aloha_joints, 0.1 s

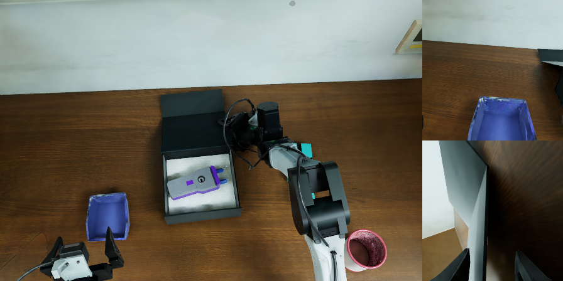R joints 9 148 100 12 -38 75, 598 -47 25, 53 72 -46, -40 -26 -88, 34. L joints 1 1 1 -9 -8 -4, 241 275 171, 98 14 -16, 15 -99 3, 103. Camera 60 -7 941, 47 0 -88, -3 -100 -1
[0.013, 0.012, 0.009, -0.151, -0.136, -0.062, 1.00, 0.164, 2.576, 1.745, 0.204, -0.671, 1.314, 0.33]

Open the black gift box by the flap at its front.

[-0.027, 0.099, 0.038, -0.124, -0.167, -0.047, 0.64, 0.137, 2.573, 1.742, 0.196, -0.697, 1.291, 0.33]
